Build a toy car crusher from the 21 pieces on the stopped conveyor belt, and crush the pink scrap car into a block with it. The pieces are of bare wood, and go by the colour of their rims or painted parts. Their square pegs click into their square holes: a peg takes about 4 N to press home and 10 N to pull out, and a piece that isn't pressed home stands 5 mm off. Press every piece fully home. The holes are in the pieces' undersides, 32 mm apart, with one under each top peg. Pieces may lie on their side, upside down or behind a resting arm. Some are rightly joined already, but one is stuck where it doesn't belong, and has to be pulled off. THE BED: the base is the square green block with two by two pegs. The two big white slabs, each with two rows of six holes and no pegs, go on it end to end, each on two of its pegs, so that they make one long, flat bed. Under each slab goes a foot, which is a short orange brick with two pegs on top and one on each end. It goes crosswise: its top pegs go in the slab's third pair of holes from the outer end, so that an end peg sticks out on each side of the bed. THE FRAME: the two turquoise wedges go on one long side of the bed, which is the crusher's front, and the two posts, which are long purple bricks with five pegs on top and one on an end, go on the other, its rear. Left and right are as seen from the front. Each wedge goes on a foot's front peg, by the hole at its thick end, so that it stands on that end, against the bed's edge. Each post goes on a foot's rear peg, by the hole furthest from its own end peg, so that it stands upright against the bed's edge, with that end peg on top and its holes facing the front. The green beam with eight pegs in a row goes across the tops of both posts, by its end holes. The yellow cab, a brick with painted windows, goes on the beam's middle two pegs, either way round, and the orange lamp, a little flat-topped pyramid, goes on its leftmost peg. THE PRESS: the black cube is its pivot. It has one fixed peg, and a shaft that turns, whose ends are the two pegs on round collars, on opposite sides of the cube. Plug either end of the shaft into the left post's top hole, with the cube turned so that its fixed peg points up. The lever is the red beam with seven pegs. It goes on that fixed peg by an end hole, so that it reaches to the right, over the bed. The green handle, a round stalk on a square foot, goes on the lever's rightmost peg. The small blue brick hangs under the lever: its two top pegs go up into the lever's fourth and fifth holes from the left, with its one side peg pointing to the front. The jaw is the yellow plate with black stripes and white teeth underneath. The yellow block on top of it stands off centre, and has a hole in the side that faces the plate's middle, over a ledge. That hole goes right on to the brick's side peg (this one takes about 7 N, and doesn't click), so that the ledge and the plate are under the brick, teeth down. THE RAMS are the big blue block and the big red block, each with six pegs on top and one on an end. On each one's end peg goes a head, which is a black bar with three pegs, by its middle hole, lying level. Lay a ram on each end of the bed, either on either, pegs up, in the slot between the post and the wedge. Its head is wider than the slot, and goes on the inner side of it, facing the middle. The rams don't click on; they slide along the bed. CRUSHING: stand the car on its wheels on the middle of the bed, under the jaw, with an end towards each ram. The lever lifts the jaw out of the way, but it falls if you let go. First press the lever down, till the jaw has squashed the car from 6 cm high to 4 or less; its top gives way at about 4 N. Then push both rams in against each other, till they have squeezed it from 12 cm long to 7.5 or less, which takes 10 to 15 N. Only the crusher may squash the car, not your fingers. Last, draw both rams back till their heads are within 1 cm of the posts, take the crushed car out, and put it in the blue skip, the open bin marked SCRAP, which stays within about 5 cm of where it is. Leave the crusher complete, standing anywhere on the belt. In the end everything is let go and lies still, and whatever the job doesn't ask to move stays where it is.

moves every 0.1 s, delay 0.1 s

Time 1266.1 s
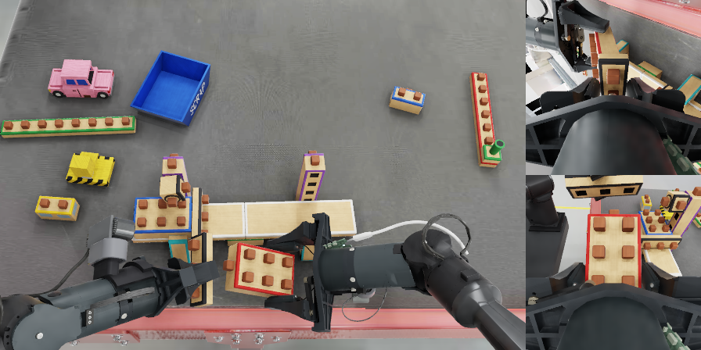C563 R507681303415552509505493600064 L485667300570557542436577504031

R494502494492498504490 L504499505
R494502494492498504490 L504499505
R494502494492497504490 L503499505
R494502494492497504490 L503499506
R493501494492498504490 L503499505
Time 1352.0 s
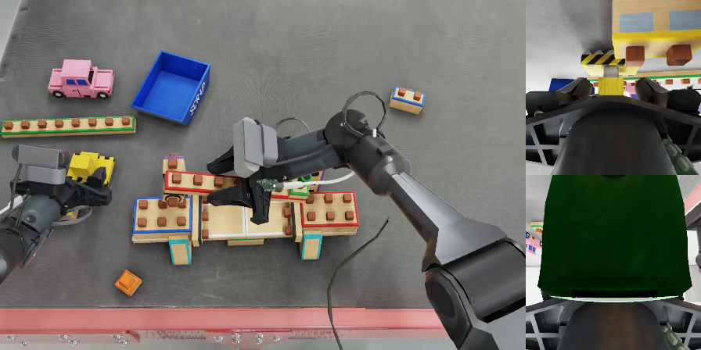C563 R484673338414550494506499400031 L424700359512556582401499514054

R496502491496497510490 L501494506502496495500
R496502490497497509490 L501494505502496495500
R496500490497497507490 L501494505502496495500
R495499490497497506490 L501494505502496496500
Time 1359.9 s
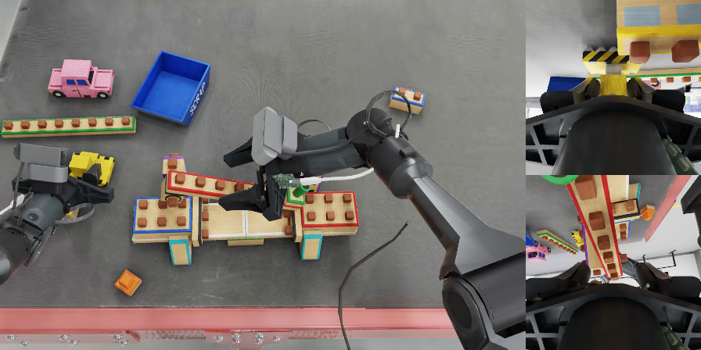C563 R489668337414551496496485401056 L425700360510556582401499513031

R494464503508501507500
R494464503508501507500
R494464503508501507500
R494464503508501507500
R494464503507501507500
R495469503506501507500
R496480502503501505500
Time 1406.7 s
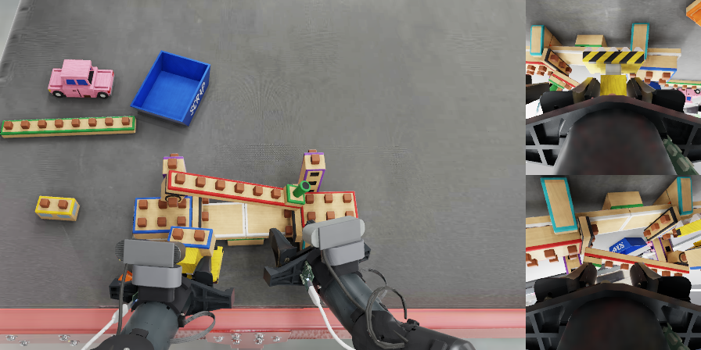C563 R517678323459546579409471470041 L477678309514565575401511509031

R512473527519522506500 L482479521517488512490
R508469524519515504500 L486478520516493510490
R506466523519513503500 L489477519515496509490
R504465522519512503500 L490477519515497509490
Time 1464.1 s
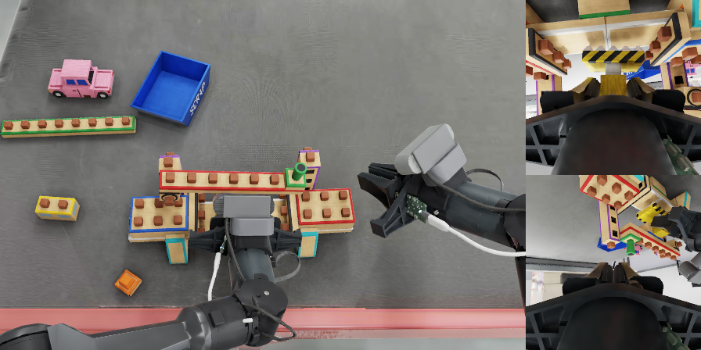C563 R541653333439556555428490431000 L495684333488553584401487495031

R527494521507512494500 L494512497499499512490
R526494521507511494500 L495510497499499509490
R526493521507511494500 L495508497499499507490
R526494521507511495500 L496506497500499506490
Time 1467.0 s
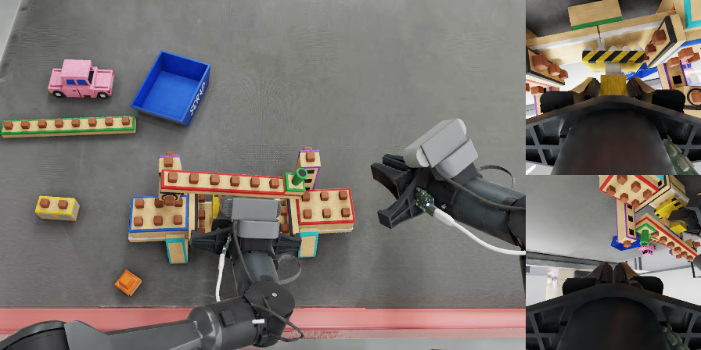C563 R546652337446557562423495436000 L495686333484552584403478495031

R507498508502503499500 L496505497499499504490
R507498508502503499500 L496505497499499504490
R506497508502503499500 L497505497500499504490
R506498507502503499500 L497505497500499504490
R506498507502503499500 L496505497499499504490
R506498507502503499500 L496505497499499504490
R505498506502503499500 L496505497500499504490
R505498506502503499500 L497505497500499504490
R505498506502503499500 L496505497499499504490
R505499506502503499500 L496505497499499504490
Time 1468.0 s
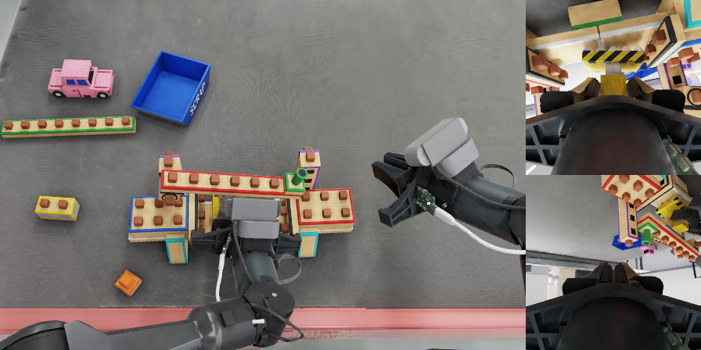C563 R546652337446556563423496437000 L495686333484552584403478495031

R505499506 L496505497500499504490
R505499505 L496505497500499504490
R504499505 L496505497499499504490
R504499505 L496505497499499504490
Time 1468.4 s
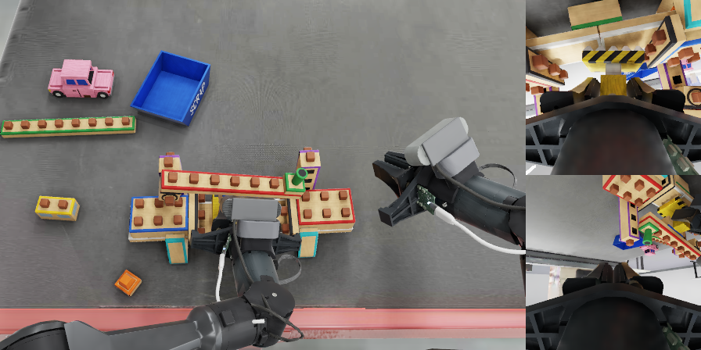C563 R546651337446556563422496437000 L495686333484552584403478495031

R504499505 L497505497500499504522
R505499505 L497505497500499504522
R505499505 L496505497500499504518
R504499505 L490502498500497505500
R504499504 L489502498500496505500
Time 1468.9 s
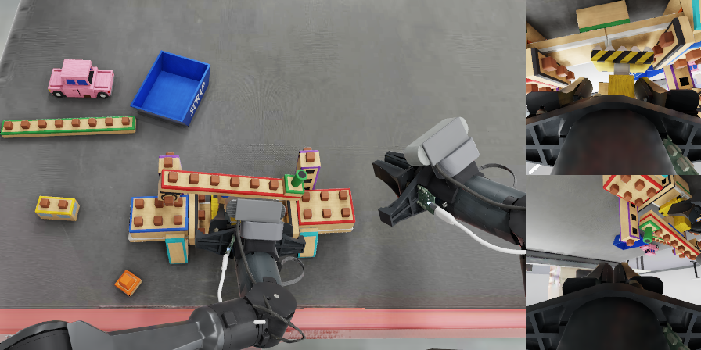C563 R546651337446556563422496437000 L497687333487553584402479498051

R504499505 L489502498500496505500
R504499505 L489502498501496505500
R504499505 L489502498501496505500
R504499505 L489502498500496505500
R504499505 L489502498500496505500
R505499505 L489502498501496505500
R505499505 L489502498501496505500
R505499505 L489502498500496505500
R504499505 L489502498500496505500
R504499504 L489502498501496505500
R504499504 L488501497500497505500
R504499505 L487500496499498505500
R504499505 L486497494497500505500
R504499504 L485495492496502505500
R504499504 L486488489493506506500
R504499505 L486482487491508506500
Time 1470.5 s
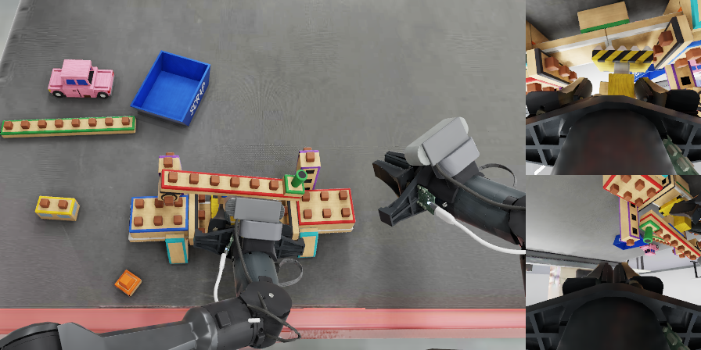C563 R546651337447556563422496437000 L497686332491556583402480503051

R504499505 L488474487489509506500
R504499504 L489468487489509505500
R504499504 L484457497490503499500
R504499505 L479450506492498493500
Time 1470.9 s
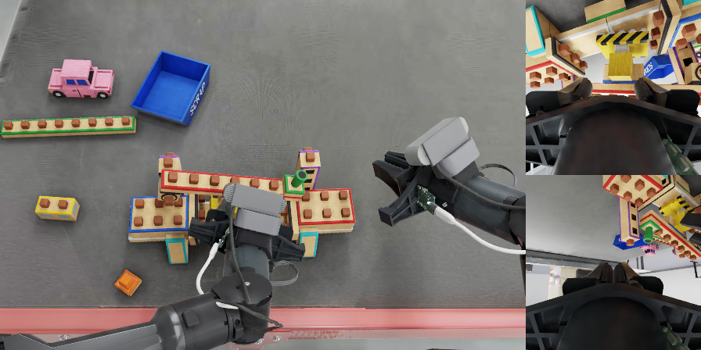C563 R546651337447556563422496437000 L499676328503563577404481519052

R504499505 L471452513494495491500
R504499504 L465459517495494491500
R504499504 L462471518496496492500
R504499505 L463480519497497492500
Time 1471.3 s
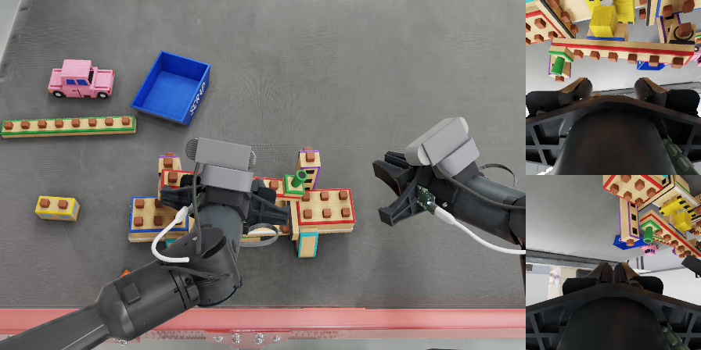C563 R546651337447556563422496437000 L491659334508565575401495515052

R504499505 L475489513498499494500
R504499504 L475497514499500495500
R504499504 L472502516500500495500
R504499505 L474504515500500496500
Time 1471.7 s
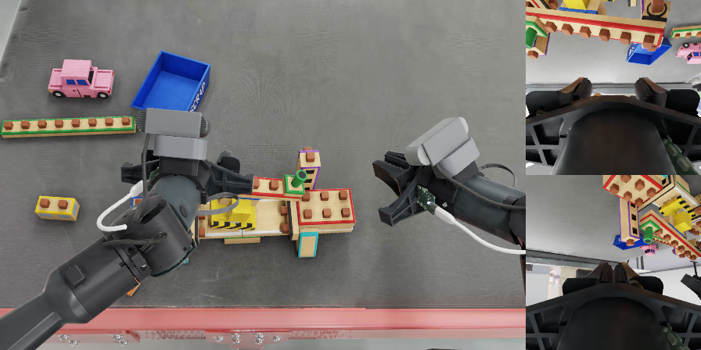C563 R546651337447556563422496437000 L479653340510563577401503511052

R504499505 L472507515501499496533
R504499504 L470511514501499496533
R504499504 L469513514502499495519
R504499504 L468516513502498495500
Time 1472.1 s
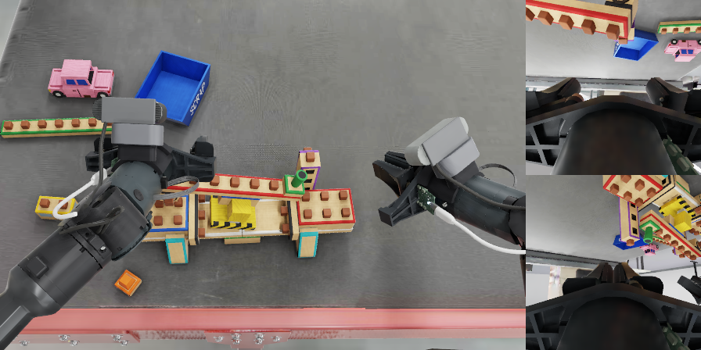C563 R546651337447556563422496437000 L468653345509560579400506507082

R504499505 L468518511502498495500
R504499505 L469519510502498495500
R503499504 L468521508502498496500
R503500503 L468522507503498496500
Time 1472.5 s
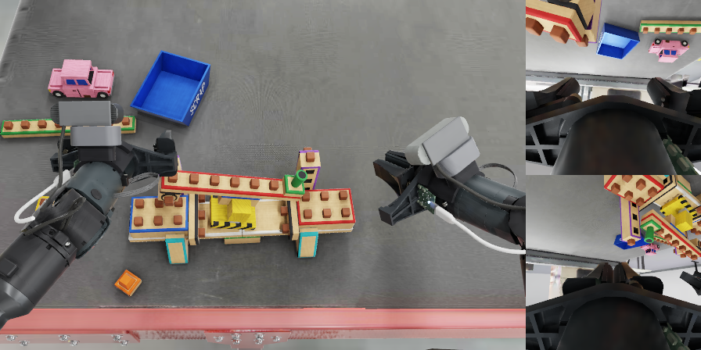C563 R547651338447556564422497438000 L455658349506557582400507502084

R503500503 L469521506503498496500
R503500503 L469521504503498496500
R503500503 L468521503504499497500
R503499503 L469522502504499498500
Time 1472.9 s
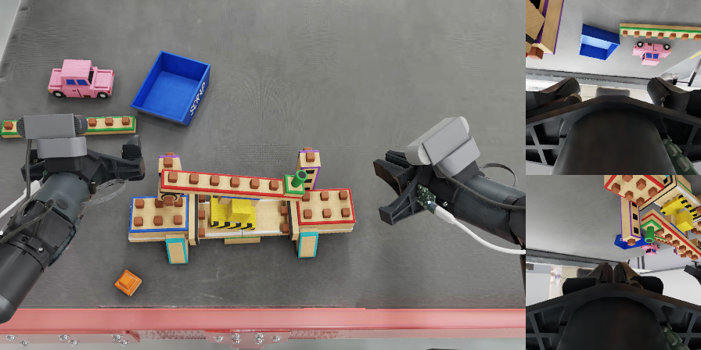C563 R547651338447556564422497438000 L441665350503554584400508498084

R502500503 L470523501504499498500
R502500502 L470524499504499498500
R502500502 L470524498505499499500
R502500502 L471525495505500499500
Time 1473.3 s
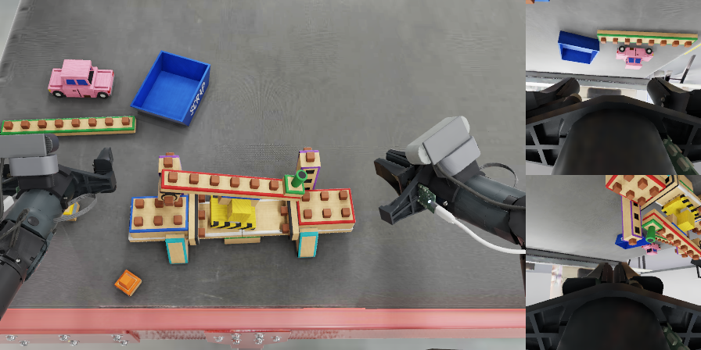C563 R547651338447556564421497438000 L429673349500551586400505497084

R501500502 L472525493505500499500
R501500502 L473526491505500499500
R501500502 L476527489504501499500
R502500501 L481526489503502499500
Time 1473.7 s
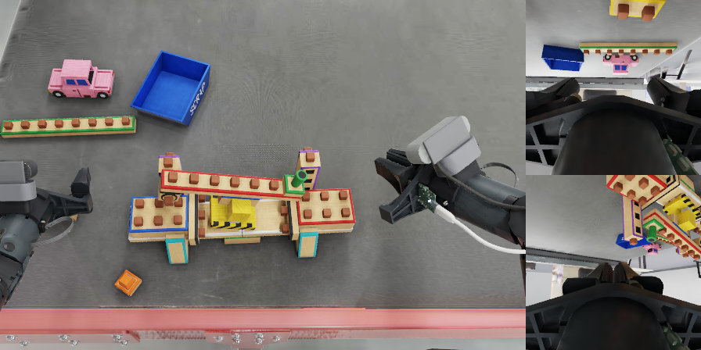C563 R547651338448556565421498439000 L418682344499548588400499499084

R502500501 L485525490503502498500
L488521492502501497500
L491515496502499496500
L494512497502498495500
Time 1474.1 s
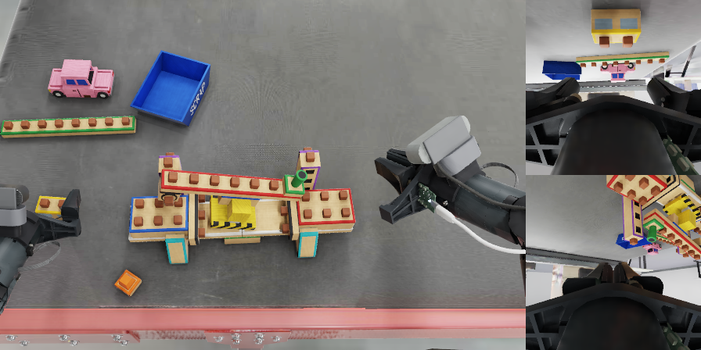C563 R547651338448556565421498439000 L415688340502547588400496504084

L495511496502498495500
L494511496502498494500
L494510497502498494500
L495510497502498494500
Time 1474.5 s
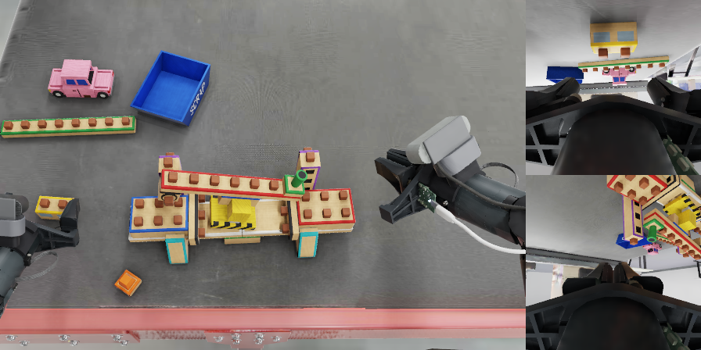C563 R547651338448555565421498439000 L414691338504547588400495507084

L495509497502497494500
L494508498502497494500
L494507499502496494500
L495505501502495494500
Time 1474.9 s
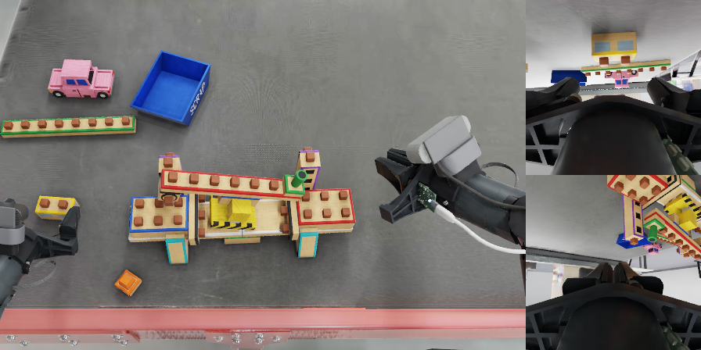C563 R547651338448555565421498439000 L414694336506547588401494510084

L495503502502495494500
L494501503502494494500
L494501503502494493500
L494501503502494493500
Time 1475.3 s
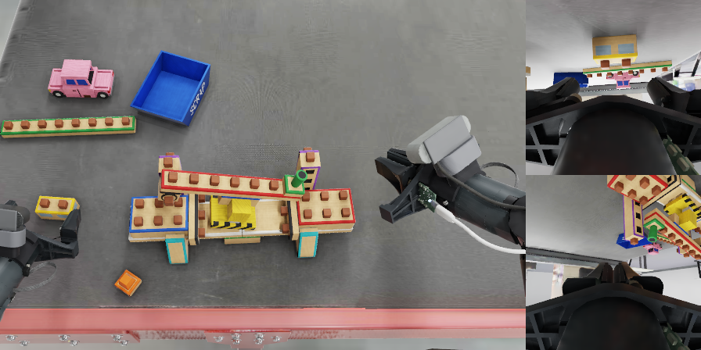C563 R547651338448555565421498439000 L414694336507547588401493511084

L494501503502494493500
L494501503502494493500
L495501503502494493500
L495501503502494493500
L495501503502494493500
L495501503502494493500
L495501503502494493500
L494500503502494494500
L494499503501495495500
L495498502501496497500
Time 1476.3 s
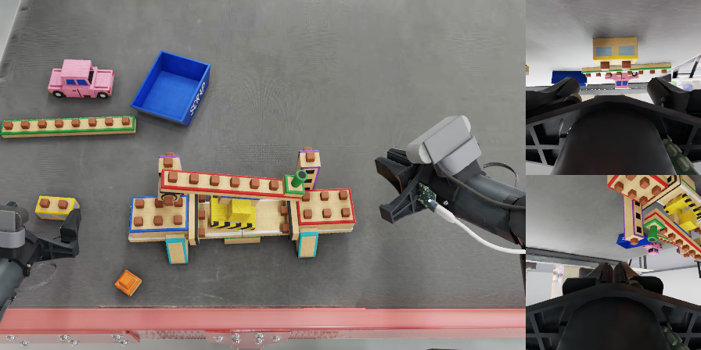C563 R547651338448555565421498439000 L414695336507546588400497509084

L495498502501496497500
L495498502501497498500
L496498502501497497500
L496498502501496497500
L496498502501497498500
L496498502501497498500
L496498502501497497500
L496498502501497497500
L496498502501497497500
L497498502501497498500
L497500504501497498500
L497503506501497498500
L497508512502496497500
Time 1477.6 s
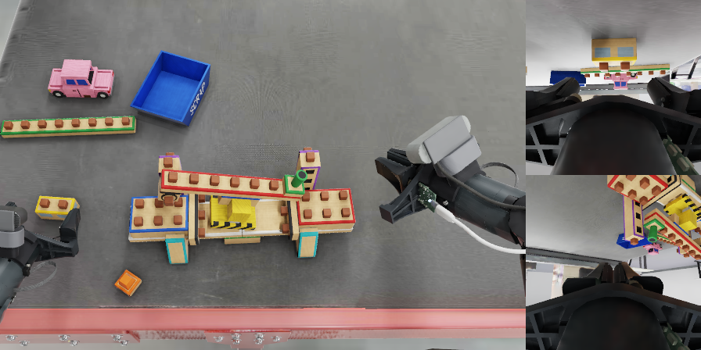C563 R547651338448556565421498439000 L413696336506547588400497508084

L496511516503496497500
L496507514504496497500
L496504514504496498500
L496503513504496498500
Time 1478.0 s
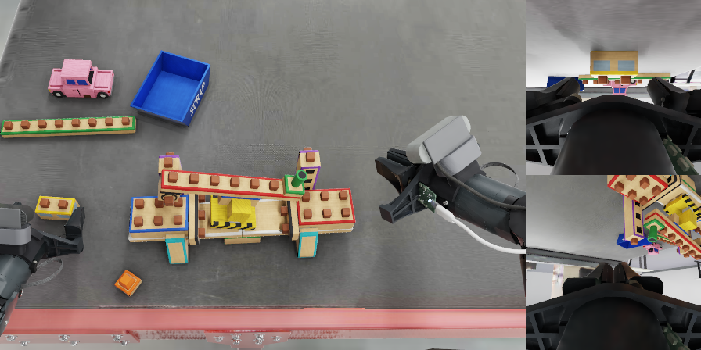C563 R547651338448556565421498439000 L414701339506547588400499507084

L496502513504497499500
L496497511504497499500
L497496511505498499500
L497496511504498499500
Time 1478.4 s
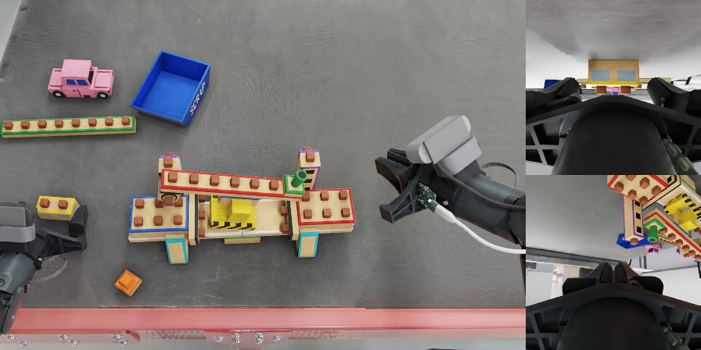C563 R547651338448556565421498439000 L413704341505547588400500506084

L497497511504498500500
L497495509504497500500
L497495509504497500500
L497495509504498499500
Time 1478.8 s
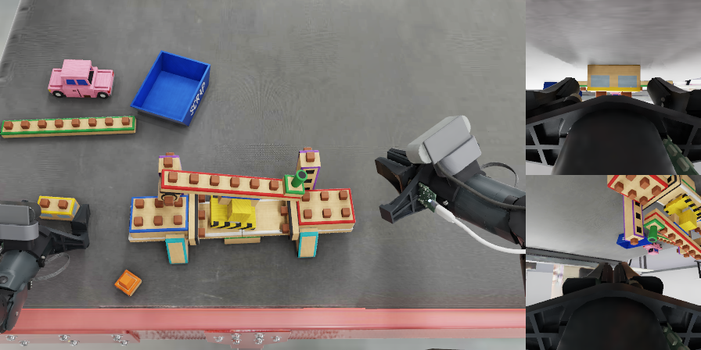C563 R547651338448556565421498439000 L414706343505547588400500506084

L496494508504498499500
L496492507504498499500
L496490507504498500500
L496490506504498500500
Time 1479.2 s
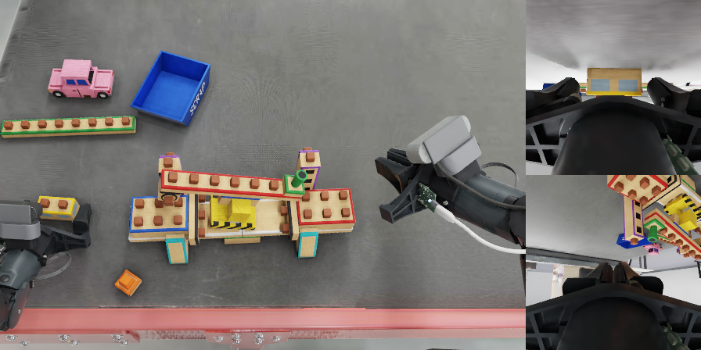C563 R547651338448556565421498439000 L414707343506547588400500506084

L496491506504498500500
L496491505504498500500
L496491505504498500500
L496491505504498499500
L496491505504497499500
L496491505504497499500
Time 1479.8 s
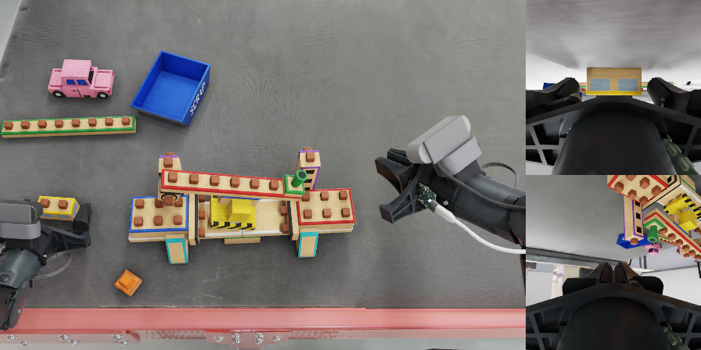C563 R547651338448556565421498439000 L414707344506546588400500507084

L496491505504497499500
L497491505504498500500
L497491504503498500500
L497491504503498500500
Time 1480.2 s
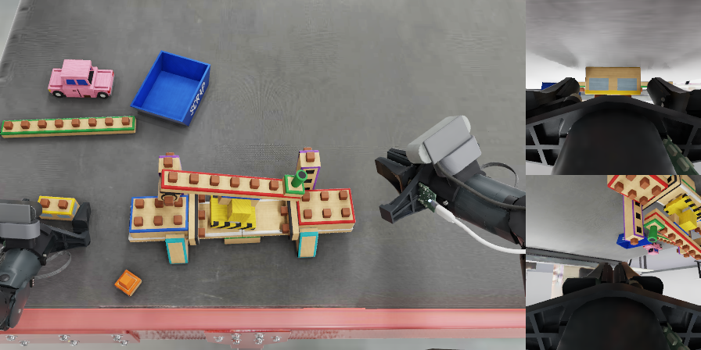C563 R547651338448556565421498439000 L413707344505546589400500506084

L497492504503498499500
L497492504503498499500
L497491504503498499500
L497491504503498500500
L497492504503498500500
L497492504503498500500
L497492504503498499500
L497490506504498499500
L496489508504499500500
L496489508504499500500
L497490507504498500500
L496492505503498500500
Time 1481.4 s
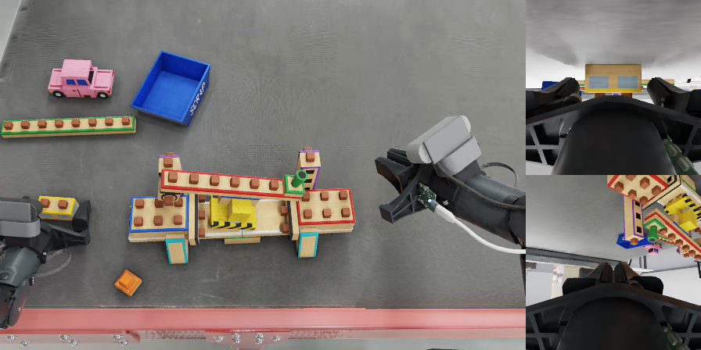C563 R547651338448556565421498439000 L414706345506545589400499507084

L496492505503498499500
L496492505503498499500
L496492505503498499500
L496491505503498500500
L496491505503498500500
L496492504503498500500
L496492504503498499500
L496492504503498499500
L496492504503498499500
L496492504503498500500
L496492504503498500460
L496492504503498499460
L496492504503498499460
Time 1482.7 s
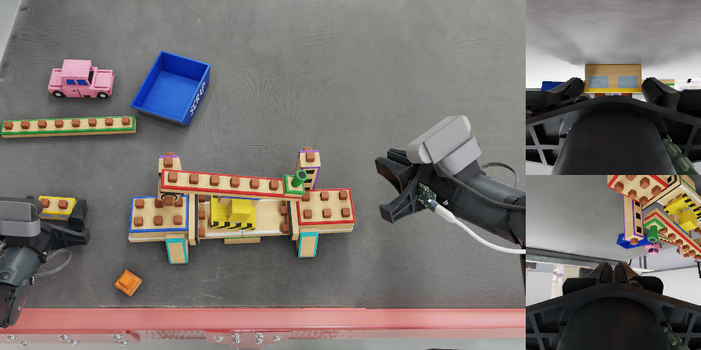C563 R547651338448556565421498439000 L414706345506545589400499507066

L496492504503498499460
L496491504503498500460
L496491504503498500460
L496492505503498500490
